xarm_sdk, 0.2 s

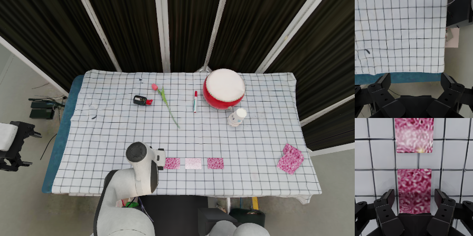R 319 112 19, 0 0 -100, -100 -2 0, 67. L 324 469 322, -1 -1 -100, -100 2 1, 85. Camera 234 -16 877, 37 -1 -93, 2 -100 2
right.set_servo_cartesian([319.5, 112.0, 18.6, 179.7, 0.0, -89.1])
right.set_gripper_position(665)
left.set_servo_cartesian([324.2, 468.6, 321.9, 179.6, -0.7, -91.0])
left.set_gripper_position(850)

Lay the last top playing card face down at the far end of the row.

right.set_servo_cartesian([320.3, 115.2, 21.0, 179.8, 0.2, -89.0])
right.set_gripper_position(664)
